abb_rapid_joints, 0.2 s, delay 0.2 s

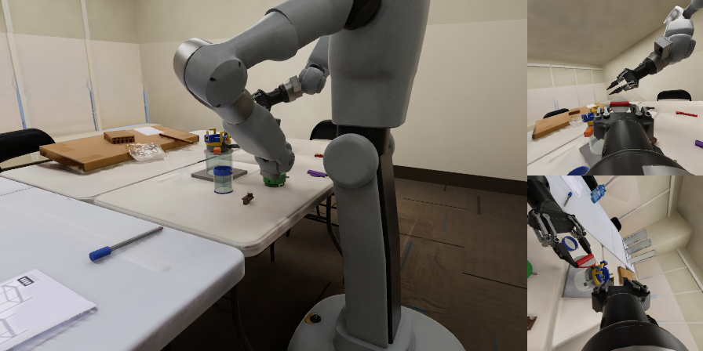R joints 38 44 -117 129 32 -22 42, 467 -47 234, 75 55 -36, 49 -11 87, 24. L joints 29 -33 77 -112 -19 -33 -45, 378 0 188, 70 -71 10, -69 -70 -17, 56. Camera -246 975 371, 49 -82 -29, -86 -51 0
T_ROB_R: MoveAbsJ [38.2,44.4,-117.4,128.7,32.5,-21.7,42.0], vmax, fine, tool0;
T_ROB_R: g_MoveTo 24.0;
T_ROB_L: MoveAbsJ [28.5,-32.8,76.7,-111.8,-18.6,-33.0,-44.9], vmax, fine, tool0;
T_ROB_L: g_MoveTo 55.9;

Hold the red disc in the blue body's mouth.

T_ROB_R: MoveAbsJ [39.6,46.2,-125.0,127.6,18.3,-23.6,45.1], vmax, fine, tool0;
T_ROB_R: g_MoveTo 24.3;
T_ROB_L: MoveAbsJ [29.4,-32.6,76.3,-111.6,-17.7,-34.0,-46.8], vmax, fine, tool0;
T_ROB_L: g_MoveTo 15.6;
